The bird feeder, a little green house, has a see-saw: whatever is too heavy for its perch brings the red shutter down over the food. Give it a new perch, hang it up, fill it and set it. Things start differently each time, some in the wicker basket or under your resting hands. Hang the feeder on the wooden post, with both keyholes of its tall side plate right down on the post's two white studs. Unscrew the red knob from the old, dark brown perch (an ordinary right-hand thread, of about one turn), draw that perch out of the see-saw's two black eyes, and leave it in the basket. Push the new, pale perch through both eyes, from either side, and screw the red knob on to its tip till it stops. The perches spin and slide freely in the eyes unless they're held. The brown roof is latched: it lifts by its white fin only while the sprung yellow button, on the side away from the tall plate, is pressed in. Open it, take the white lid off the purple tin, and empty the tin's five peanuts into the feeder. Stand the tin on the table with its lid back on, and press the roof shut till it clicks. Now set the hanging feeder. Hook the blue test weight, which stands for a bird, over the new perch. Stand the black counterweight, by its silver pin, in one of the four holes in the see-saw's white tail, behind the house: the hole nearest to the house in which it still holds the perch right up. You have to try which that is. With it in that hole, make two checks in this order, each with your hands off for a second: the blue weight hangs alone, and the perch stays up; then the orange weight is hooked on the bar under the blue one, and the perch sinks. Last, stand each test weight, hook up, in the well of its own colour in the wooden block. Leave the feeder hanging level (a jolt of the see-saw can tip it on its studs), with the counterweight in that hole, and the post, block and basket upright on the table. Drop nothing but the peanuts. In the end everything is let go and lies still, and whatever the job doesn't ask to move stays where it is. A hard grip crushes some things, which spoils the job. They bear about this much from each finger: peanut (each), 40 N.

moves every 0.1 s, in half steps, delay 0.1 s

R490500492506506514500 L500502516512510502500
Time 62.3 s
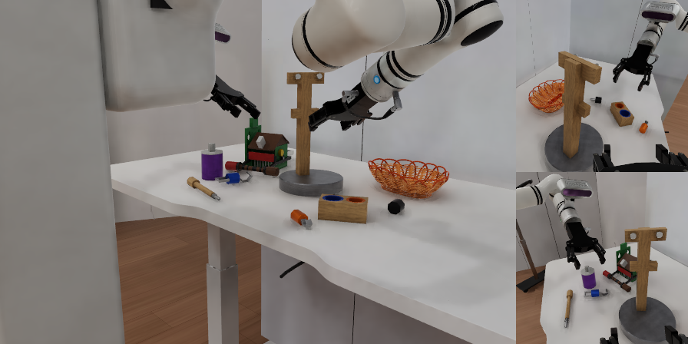C514 R532529462463553576591504542064e518492371 L495528497565552444443485419064e422488496

R482500486512512526500 L500504532524522504500
R478502480514516532472 L505500542532526504466
R478498482516516532472 L505500544532526504466
R478498482516514534481e476502472 L503502542530526504477
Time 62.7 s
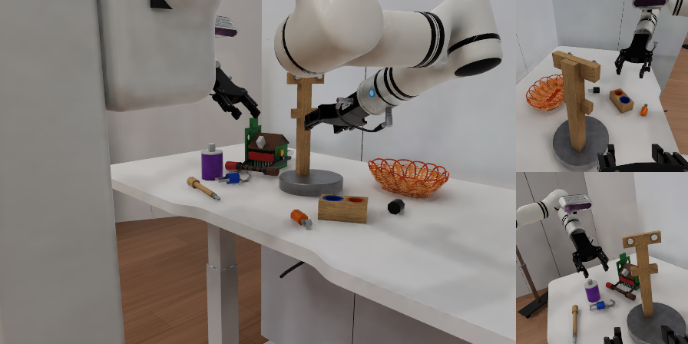C514 R528529459461538584592519534040e513493369 L495529503554563445430498429036e425482503

R480498482516514534500e480498472 L503500544530526504494
R482500480514516532500 L505500544530526504500
R480500482514516532500 L505500544530526504500
R478498482516514534500 L505500544530526504500
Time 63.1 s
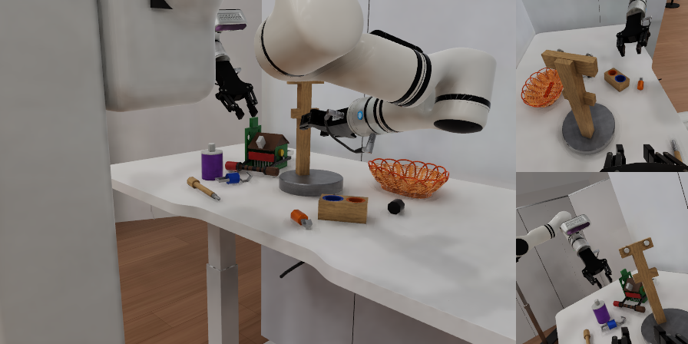C514 R524529455463519591589536528036e508494366 L495530511543576450418510444031e430474509

R480498482516514534500 L505500544532526504500
R480496482516516532500e486500490 L505500542532526502500
R480498482516516532500e490500490 L503500542530526502500
R488502488508508520500 L503500542530526504500
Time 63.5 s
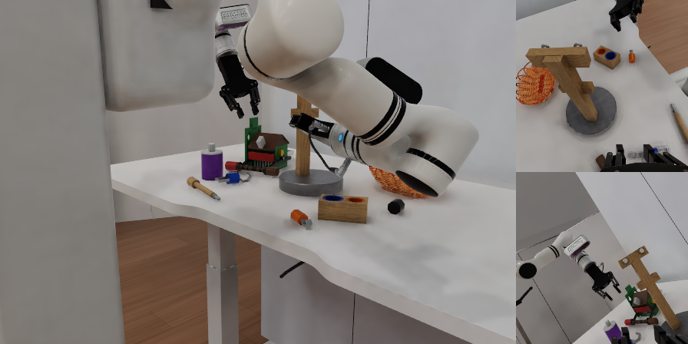C514 R520529452470502595583550525036e505494365 L495530519534585460409517461031e434469512

R496498498502502508500 L505500544530526504500
R500496502 L505500542530526504500
L505500544530526504500
L507500542530526504500
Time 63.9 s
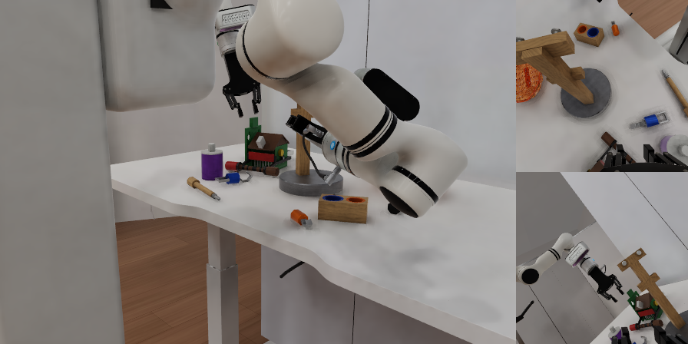C514 R519528452472498596580555524036e504494365 L496531528524594475403521487031e438464514

Re506496488 L505500542530526504500
Re506496486 L505500542530526502500
L505500542530526502500
L502502540530526504500
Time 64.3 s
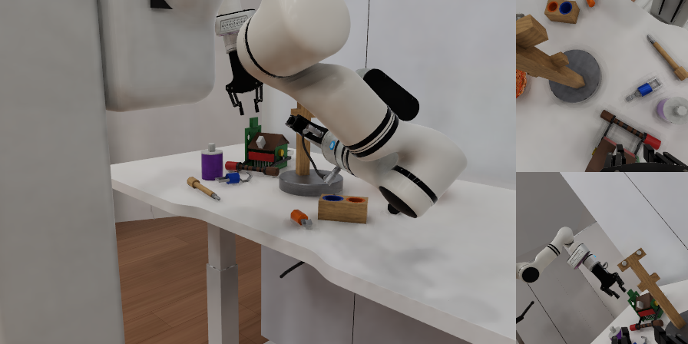C514 R519529452472498596580555524036e505494364 L496531536519598489402520507031e440463514

L502504540530526504500
L502504540530526504500
L500504540530526504500
Re508494486 L500504534526524504500
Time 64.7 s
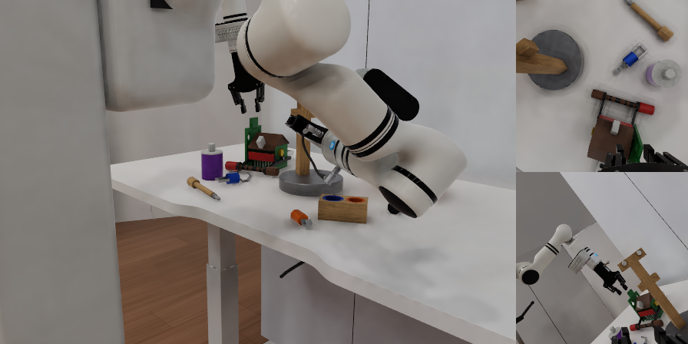C514 R519528452472498596580555524036e505494363 L497531545516598510406512532031e439464514

Re508494486 L500506528522518502500
L500504524518514502500
L500504514510508502500
L500502512508508500500
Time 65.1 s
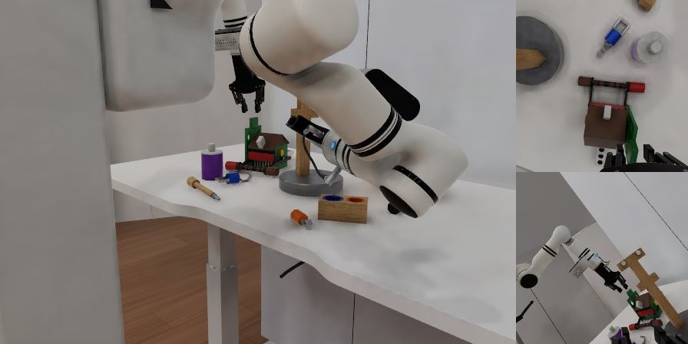C514 R519529451472498596580555524036e506493362 L497532550516596521410506542031e437466513

L500502512508510500500
L498504512508508502500
L500502512508506502500
Re508494488 L500502512508508502500
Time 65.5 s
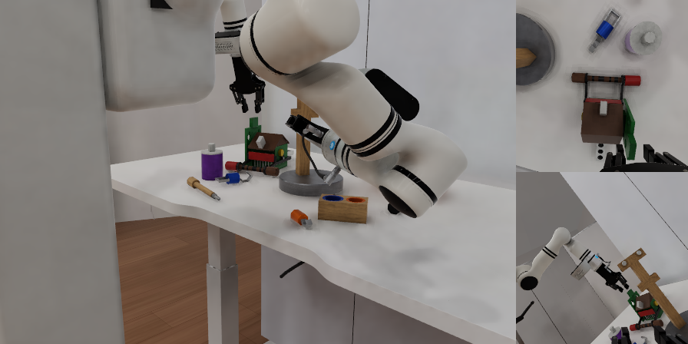C514 R519528452472498596580555524036e506493362 L497532552517595525412503548031e436467513

Re510494488 L500502512508508502500
L500502510508506500500
L500500504
hold
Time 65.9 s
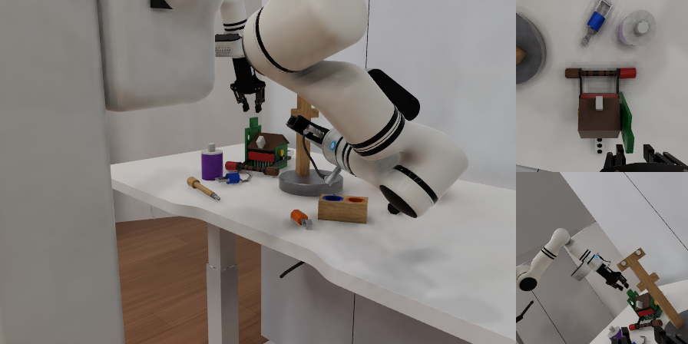C514 R519529451472498596580555524036e507493360 L498532554518594529415500552031e435467513

hold
hold
hold
hold
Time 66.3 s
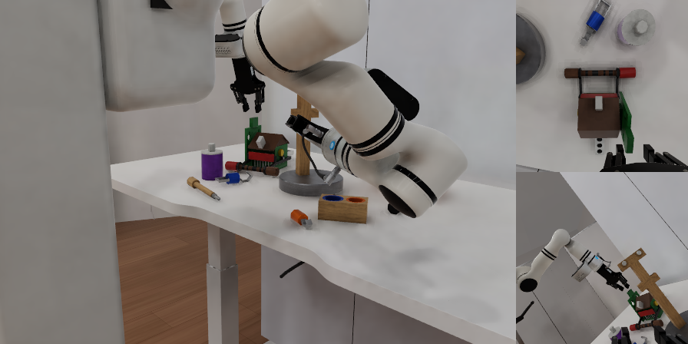C514 R519528452472498596580555524036e507493360 L498532554518594529415500552031e435468513

hold
hold
L500514504
L502526506500498502500
L502530508
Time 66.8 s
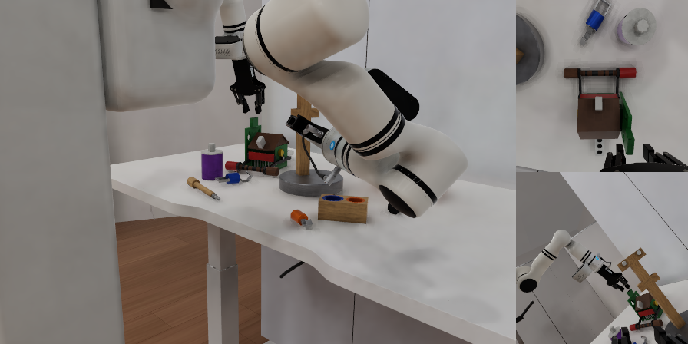C514 R519528452472498596580555524036e507493360 L497534555517594529414500552031e435468513

L508522506
L508516506
L508514504
L506510504
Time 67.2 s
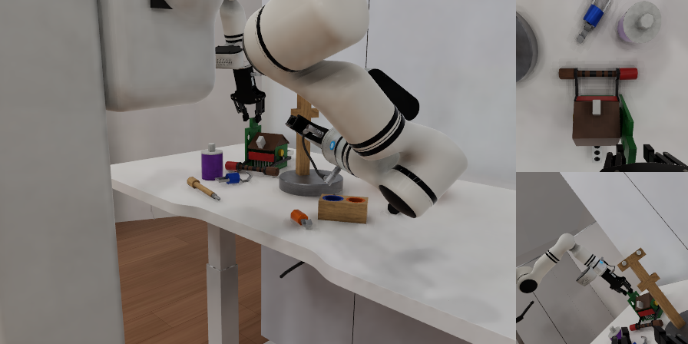C514 R519528452472498596580555524036e507493360 L498539556516594529414499551031e436469512

L506508504
L506508504
L506508504
L506508504
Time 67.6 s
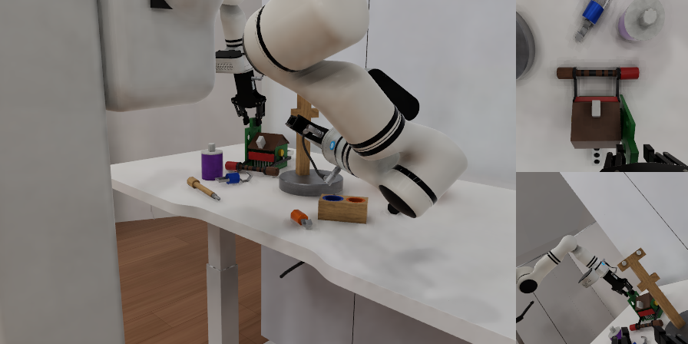C514 R519528452472498596580555524036e507493360 L498541557516594529414499551031e436469511

L506504502
L506500500500502500469
L506498500500502498469
L504498500500500498481
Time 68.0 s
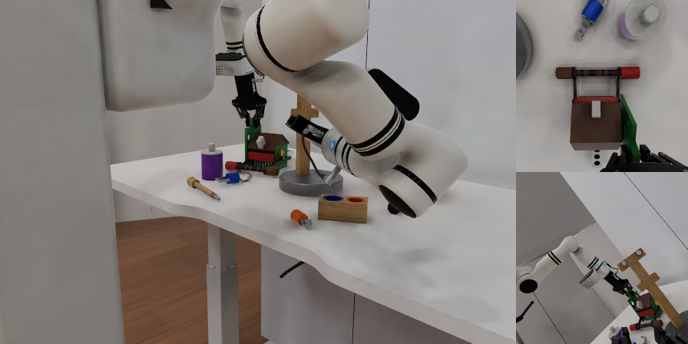C514 R519528452472498596580555524036e507493360 L498542557517594529414499552010e437469511

L502498502500500500491
L502498502500500500491
L502498502500500500491
hold
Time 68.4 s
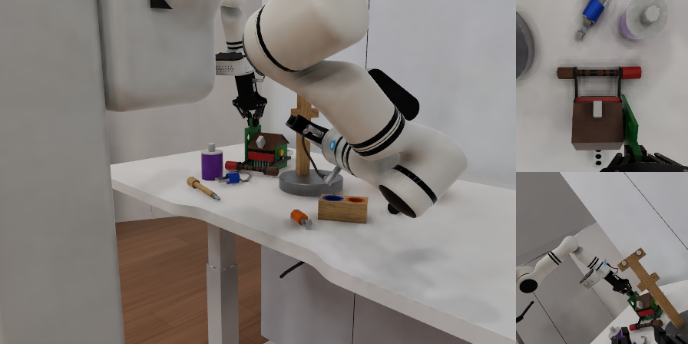C514 R519528452472498596580555524036e507493360 L499542557517594529414499551010e437469511

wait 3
L502486500
L500474500
L502466502
L502466502
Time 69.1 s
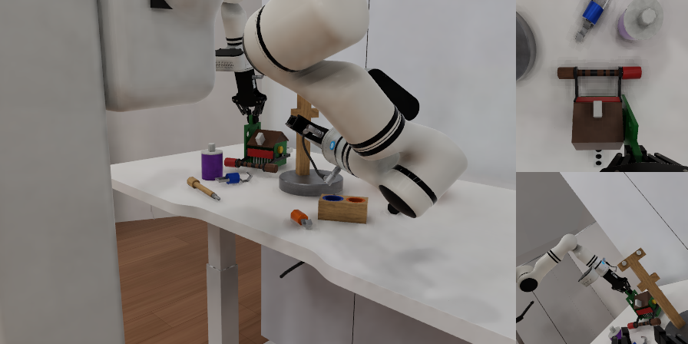C514 R519528452472498596580555524036e507493360 L498539557516594529414499552010e437467512

L510436490502510498491
L518406478502518498491
L522392476500522498491
L518392476500524500491
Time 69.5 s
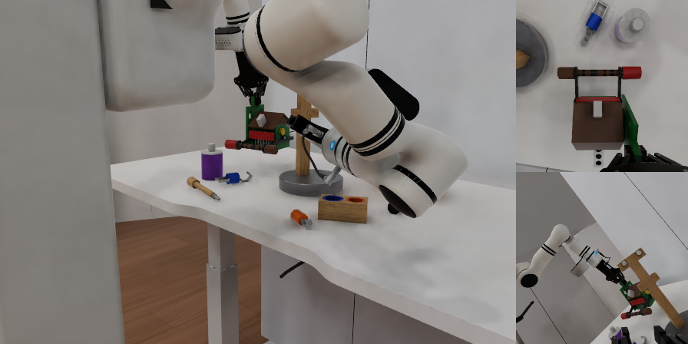C514 R519528452472498596580555524036e507493360 L501523553520594527420500560010e437462515

L518390476502524500491
L520390476502522498491
L520390476502522498491
L520390474502524500491
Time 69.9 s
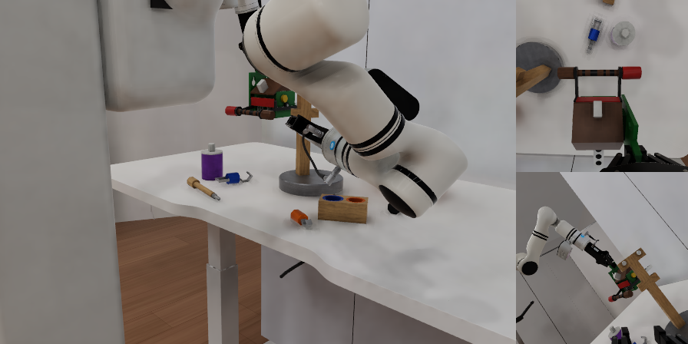C514 R519528452472498596580555524036e507493360 L504502547524594523431500573010e441450518

L522392470500524500491
L522394468500522498491
L525404454500522498491
L529416442500522500491
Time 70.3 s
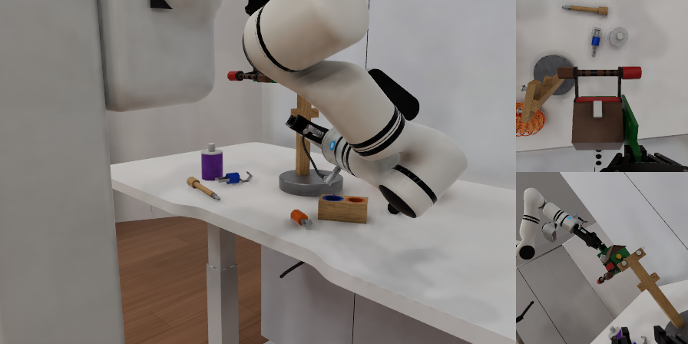C514 R519528452472498596580555524036e507493360 L507484542527594519443500582010e445439518

L531440436500520500491
L529456436502518498491e514462490
L525468436500516498491e510466490
L516476462500510498491
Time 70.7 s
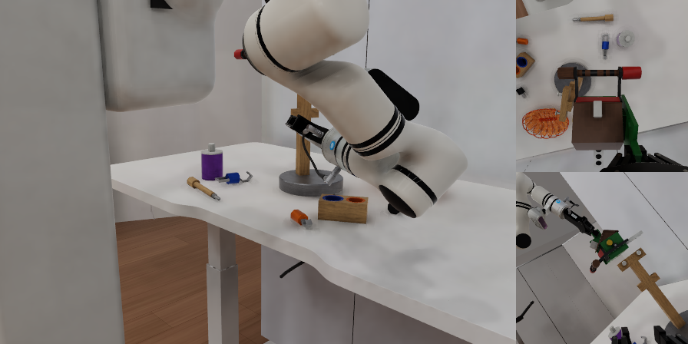C514 R519528452472498596580555524036e507493360 L513472527530594515456500590010e450430515

L518484460502508500491
L521486446502508500491
L531484428500512500491
L519490452500510500491e508476490
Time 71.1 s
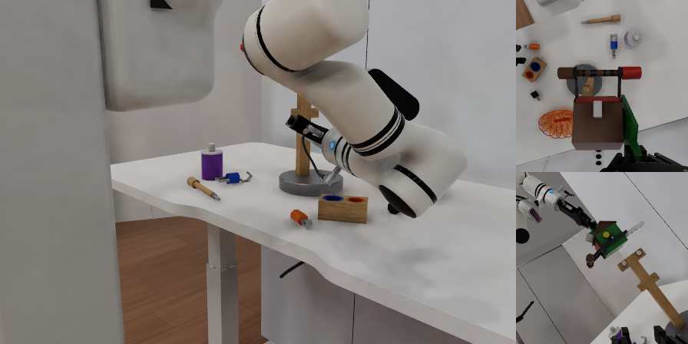C514 R519528452472498596580555524036e507493360 L518469517531594514461499592010e454426513

L517496450500508500491e506478492
L521496444500506498491
L531496428500510498491
L519500452500508500491
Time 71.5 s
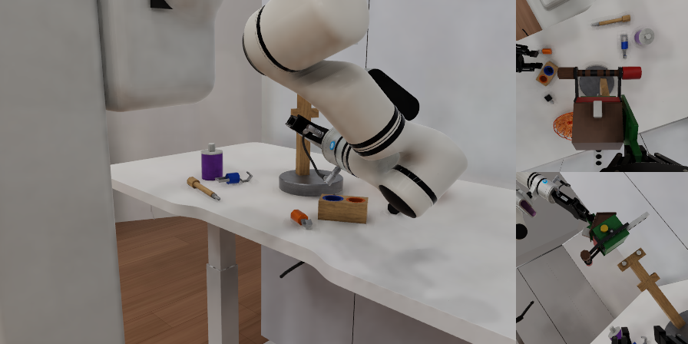C514 R519528452472498596580555524036e507493360 L522469506531594512465500594010e457424510

L519506452500506500491
L523516444500506500491e518492482
L529518430500508500491e522492476
L525532444500506500491
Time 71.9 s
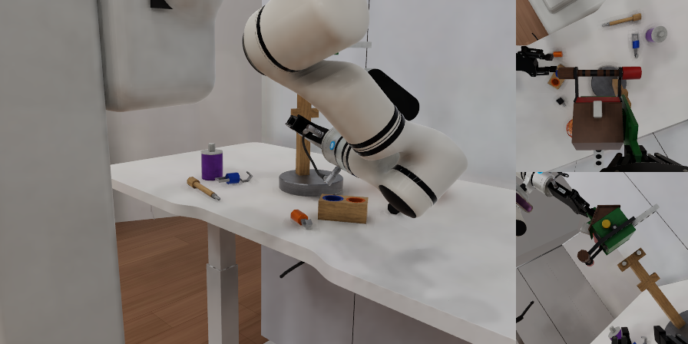C514 R519528452472498596580555524036e507493360 L525471497532594511469500595010e460424506

L521550454500506500491
L512544472
L506552494
L504566508
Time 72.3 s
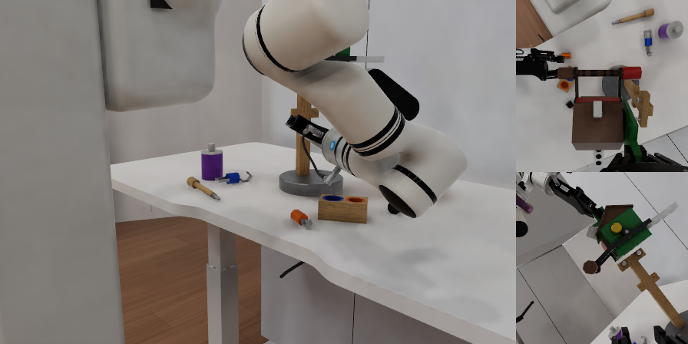C514 R519528452472498596580555524036e507493360 L529480490533594510472500596010e463429504

L500574510
L500546504
L500538504
L500538506
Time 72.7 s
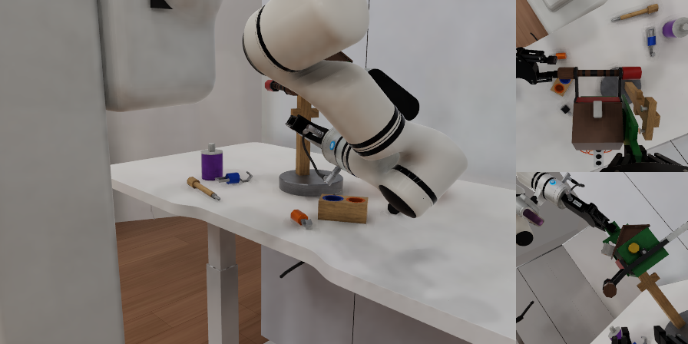C514 R519528452472498596580555524036e507493360 L529490491532594510472500596010e462435506

L498540508
L500530506
L500524504
L500522502
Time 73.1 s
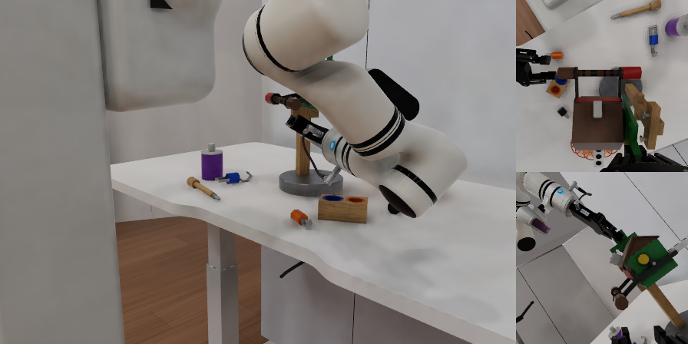C514 R519528452472498596580555524036e507493360 L529496493532594510472500596010e461439507

L500518502
L500514502
L500512502
L500512502
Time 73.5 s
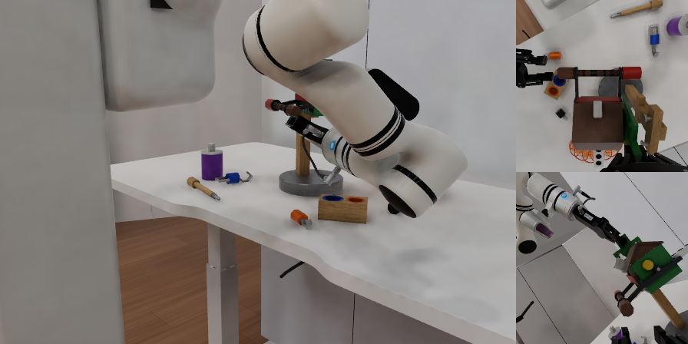C514 R519528452472498596580555524036e507493360 L530499493532594510472500596010e460441507

L500514500
L500512500
L500506500
hold
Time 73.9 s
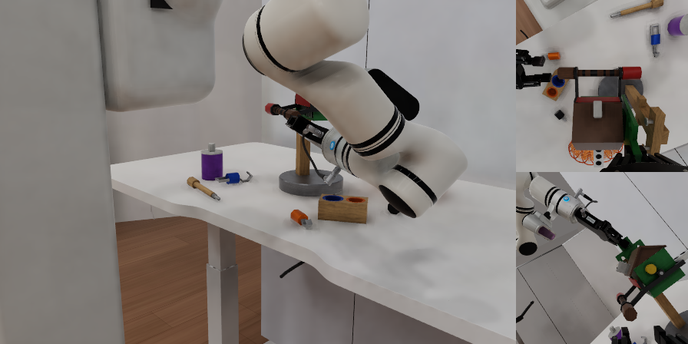C514 R519528452472498596580555524036e507493360 L530501493532594510472500596010e460442507

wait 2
L496504506
L494504510
L492504512
L496500512
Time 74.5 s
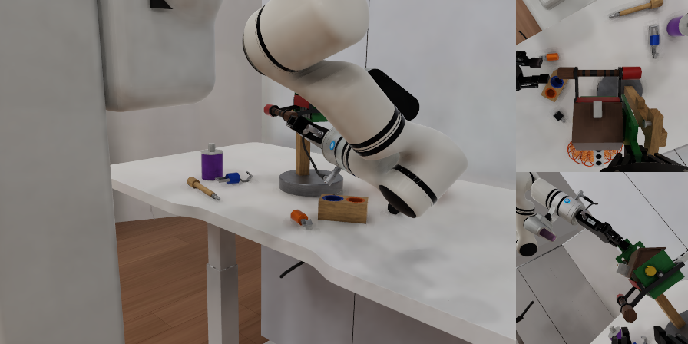C514 R519528452472498596580555524036e507493360 L529502494532594510472500596010e459443508

L496500512
L498498512
L496500512
L498500508
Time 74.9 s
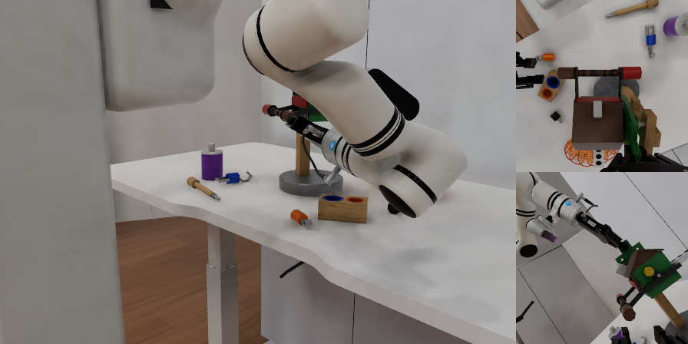C514 R519529452472498596580555524036e507493360 L528502497532594510472500596010e458443509

L498500504
hold
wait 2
L498498504
L498500508
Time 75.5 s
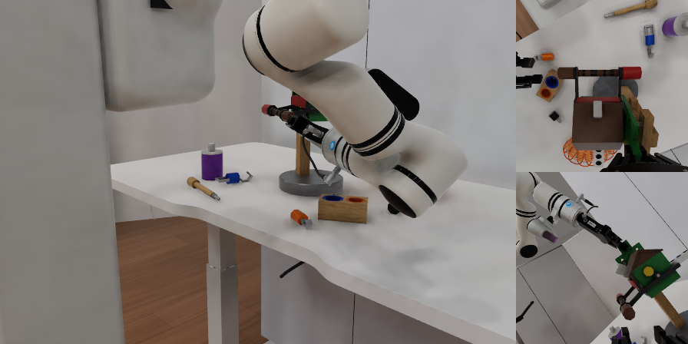C514 R519529452472498596580555524036e507493360 L528502497532594510472500596010e457443510

L496500512
L496500512
L496500514
L496500516
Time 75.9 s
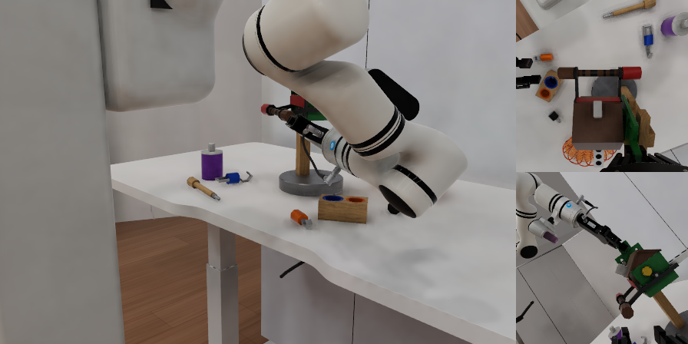C514 R519529452472498596580555524036e507493360 L527502499532594509472500596010e456443511

L496500514
L498500510
L498500506
L498500506
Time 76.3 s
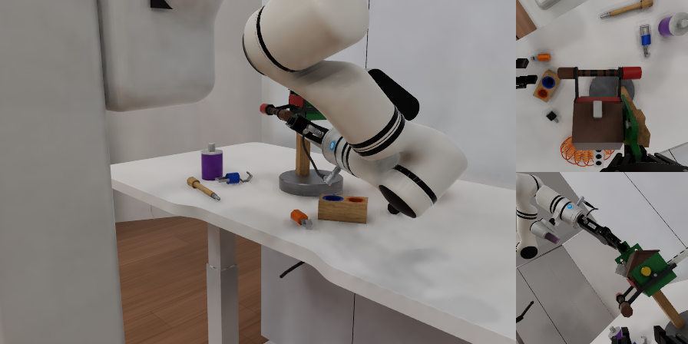C514 R519529452472498596580555524036e507493360 L527502500532594509472500596010e455443511

L498500506
L498500506
L498500506
L498500506
L500500500
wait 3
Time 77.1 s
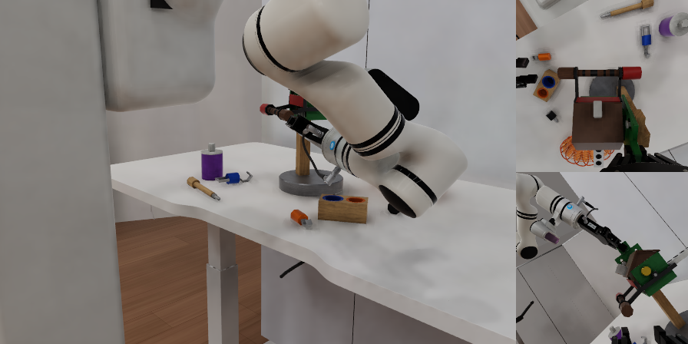C514 R519529452472498596580555524036e507493360 L527502500532594509472500596010e455444511

L500504500
L500508500
L500512500
L500514500
L500514500
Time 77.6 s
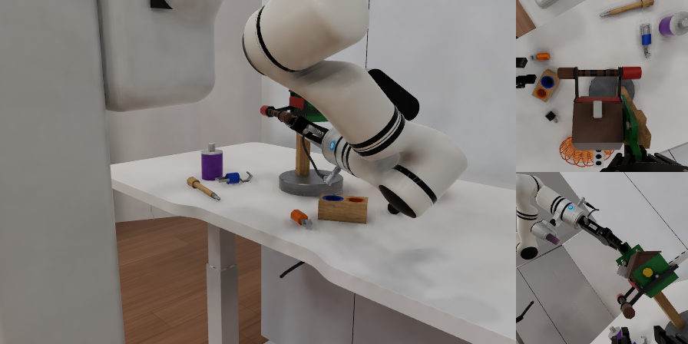C514 R519529452472498596580555524036e507493360 L527503500532594510472500596010e455444511

L498514500
L500514500
L500514500
L500500500
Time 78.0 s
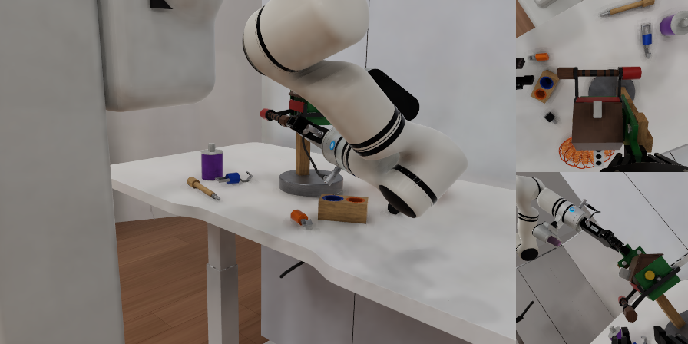C514 R519529452472498596580555524036e507493360 L527504500532594510472500596010e455445511

hold
hold
hold
hold
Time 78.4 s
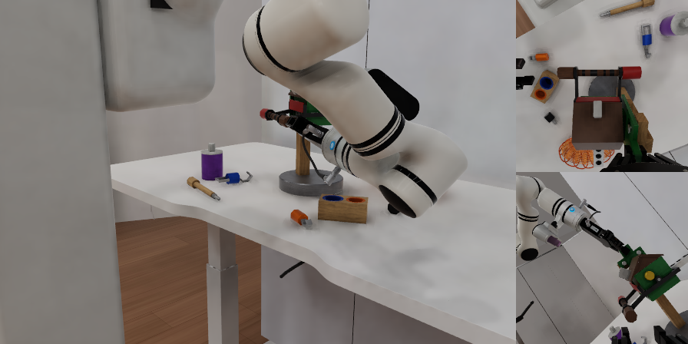C514 R519529452472498596580555524036e507493360 L527504500532594510472500596010e455445511

R500500506496500514500 L500500500500500500514
R498500512490500528500 L500500500500500500514
R496498516490498532500 L500500500500500500512
R494498516490498532500 L500502492
R496500516490500532500 L490474490
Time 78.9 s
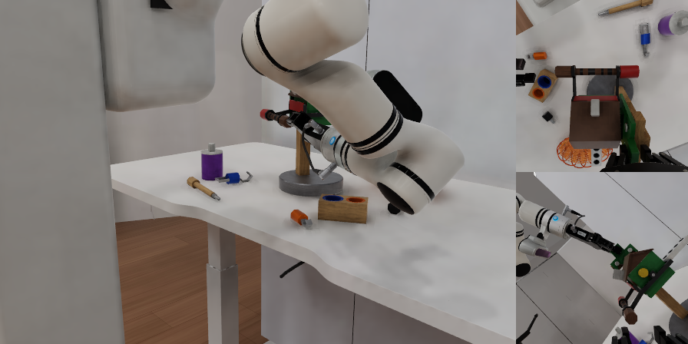C514 R519529453472499596567571521036e507493360 L527504501532594510471499596022e455445511

R496498516492500530500 L480444488
R496500510494500520500 L486452494
R496498512494500520500 L480484500488498492500
R496498514492498530500e512496496 L468502500472494488500
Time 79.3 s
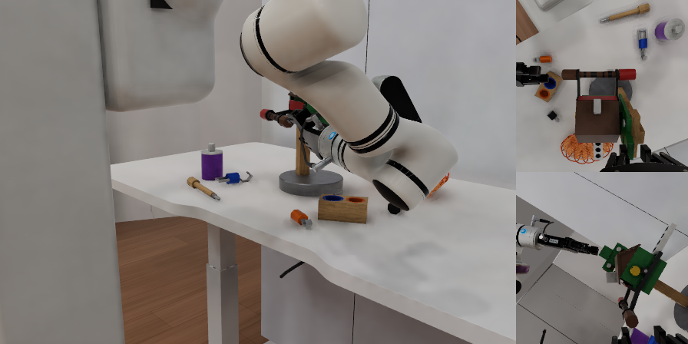C514 R518529456472499596550585516036e507493361 L524496498534594507472503596022e452443513

R496500516490498534500e514496496 L458510509466488486513
R498500516490500532500 L458510507466490486513
R496498516490500532500 L458512507466490486509
R494498516490498534500 L460514506466488488500
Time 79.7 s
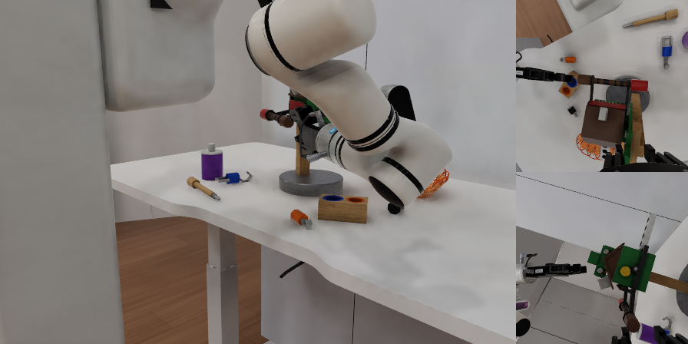C514 R517529459472499596527596509036e508492361 L516498500544589487468529590035e437452519

R496500510494500518500 L464516504466486490500
R498500506 L468518502466484490500
Re510496496 L472522502468482492500
Re512496496 L476526498468480496500
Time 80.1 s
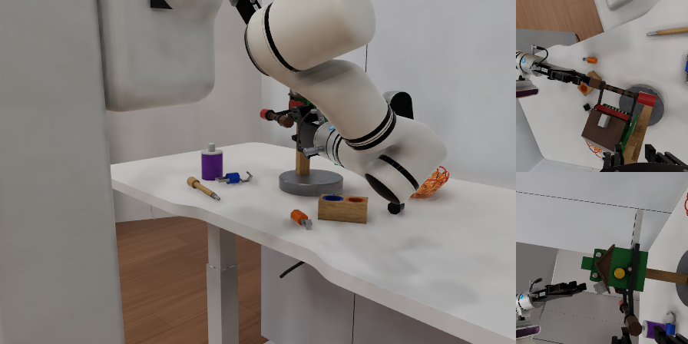C514 R517529461472499596520598507036e508492361 L510501501552581473461551577035e424462519

L480528498468478498500
L484530498468476500500
L484532498470476500500
L486532496470476500500
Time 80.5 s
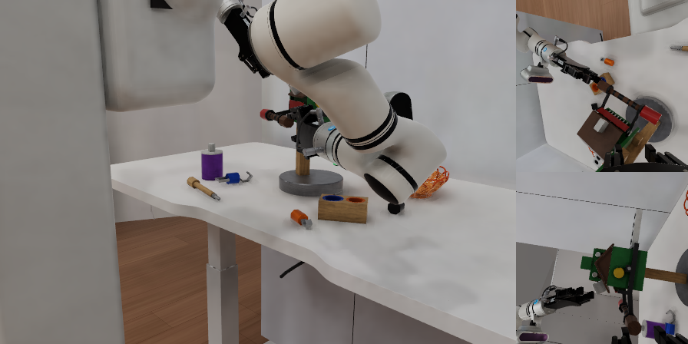C514 R517529461472499596519598507036e509492360 L507506501557574465451565558035e416470515

L486532498468476500500
L488530498468476500500
L486530498470476500500
Re512496496 L486530498470476500500
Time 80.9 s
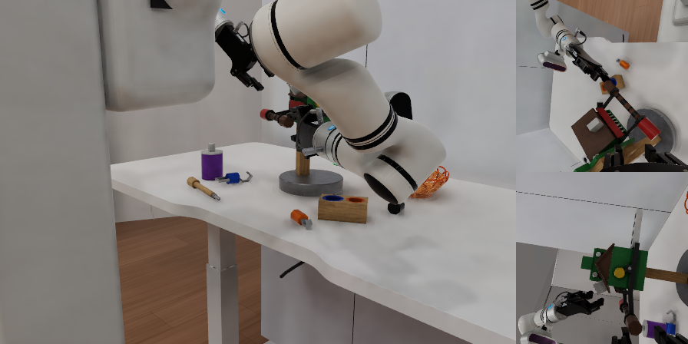C514 R517529461472499596519598507036e510492360 L504512501563567460443575534035e410477509

Re514496496 L486532498468474500500
L488530498468474500500
L492518498480486500500
L494514498484488500500
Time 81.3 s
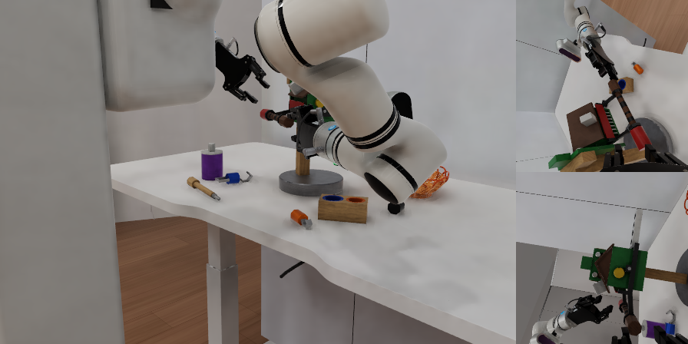C514 R517529461472499596520598507036e511491359 L502518501569560458439578511035e405482503

L494514498482486498500
L492520500480484500500
L496510500488490500500
L498506500492492498500
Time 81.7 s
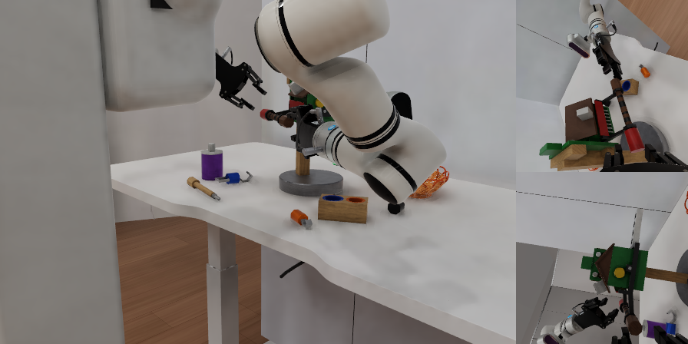C514 R517529461472499596519598507036e511491359 L500521501572555458438579497035e403485499

L496508500490492498500
L494510498488492500500
L496508500490492500500
Re512496498 L498508500490490500500e500514480
